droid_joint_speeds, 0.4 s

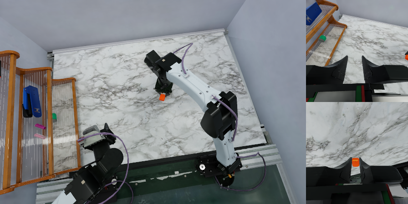R joints 29 132 119 -76 8 55, 376 -89 76, 6 -11 -99, -44 -90 7, 25. L joints -57 51 28 -15 -67 -37, 242 211 170, 93 26 -24, 27 -96 2, 47. Camera 149 -1 766, 27 -4 -96, -16 -99 0

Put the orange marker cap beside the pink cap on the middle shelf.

[0.31, -0.12, -0.18, 0.06, -0.01, 0.06, 1.00, -0.24, 0.28, -0.09, 0.57, 0.19, 0.27, 0.44]
